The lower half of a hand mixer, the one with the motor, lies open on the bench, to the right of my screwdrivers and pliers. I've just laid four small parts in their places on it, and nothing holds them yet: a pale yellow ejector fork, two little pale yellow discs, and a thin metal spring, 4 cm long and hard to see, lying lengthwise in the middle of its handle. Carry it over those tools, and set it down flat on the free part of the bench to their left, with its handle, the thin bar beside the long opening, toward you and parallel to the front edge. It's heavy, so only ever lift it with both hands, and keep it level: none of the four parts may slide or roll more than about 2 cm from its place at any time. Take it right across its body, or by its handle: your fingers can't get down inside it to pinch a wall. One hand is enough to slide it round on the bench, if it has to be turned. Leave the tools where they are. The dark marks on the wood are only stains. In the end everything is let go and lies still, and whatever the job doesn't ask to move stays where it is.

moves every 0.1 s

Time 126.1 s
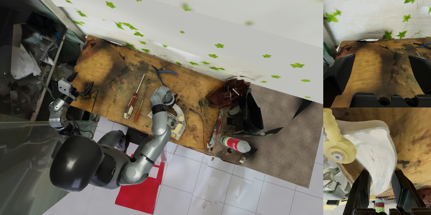C586 R516729270526594479559501580027e500667241 L413695299548527583587497451082e392707231

R492498501500489500490
R489498501500485500490
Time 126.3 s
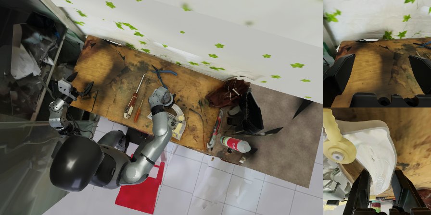C586 R515729270528594481553501585027e501667241 L413695299548527583587497451082e392707231

R487498501500483500490
R485498501500481500490
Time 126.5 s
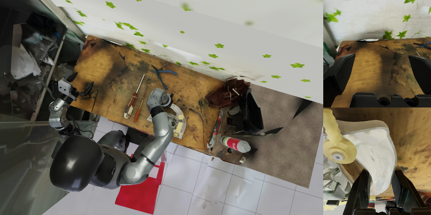C586 R513729270529594483546501589027e502666240 L413695299548527583587497451082e392707231

R485498500500481500490
R485498499500480500490 Le493498497
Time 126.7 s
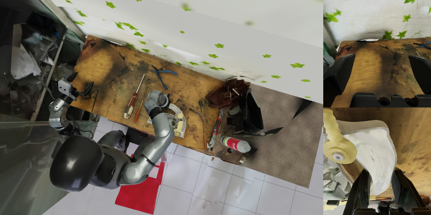C586 R511729270531594487536501593027e503665240 L413695299548527583587497451082e392707231

R485498499500480500490 Le493497497
R484498498500480500490
